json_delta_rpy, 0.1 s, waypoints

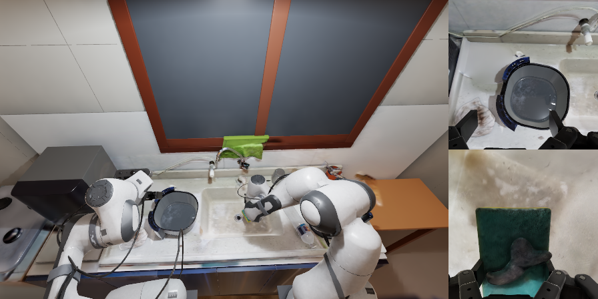R 436 -123 29, -2 0 -100, -93 -37 2, 71. L 352 366 404, 49 1 -87, 2 -100 0, 88. Camera -89 55 1134, 70 -3 -72, -4 -100 0

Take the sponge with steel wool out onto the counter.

{"right": {"position": {"x": -56.1, "y": 6.8, "z": 30.2}, "rotation": {"roll": -1.0, "pitch": 1.9, "yaw": -5.5}, "grip": 0.35}}
